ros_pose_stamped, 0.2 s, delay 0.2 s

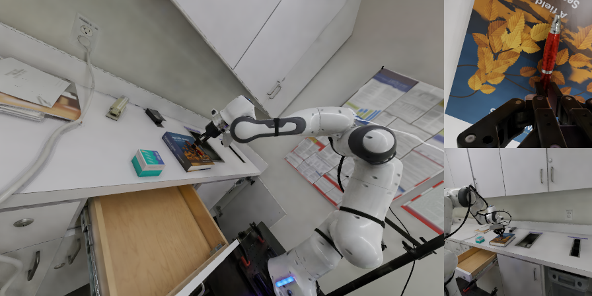R 664 167 71, 25 1 -97, -47 88 -11, 12. Camera 241 692 356, 46 -84 -29, -59 -53 60
pose: {position: {x: 0.6636, y: 0.1667, z: 0.0708}, orientation: {x: -0.247, y: 0.961, z: -0.027, w: 0.122}}
gripper: {position: 0.0116}

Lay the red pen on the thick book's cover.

pose: {position: {x: 0.6684, y: 0.1665, z: 0.0629}, orientation: {x: -0.247, y: 0.959, z: -0.029, w: 0.135}}
gripper: {position: 0.0000}
